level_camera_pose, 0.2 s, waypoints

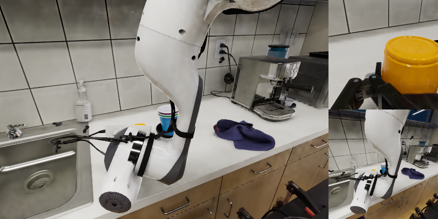R -97 381 572, 3 16 99, 100 -1 -3, 69. Camera 451, 0 43 90, 100 1 0
R476595393503516599600499497069

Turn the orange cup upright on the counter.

R476596393503515599600500497068
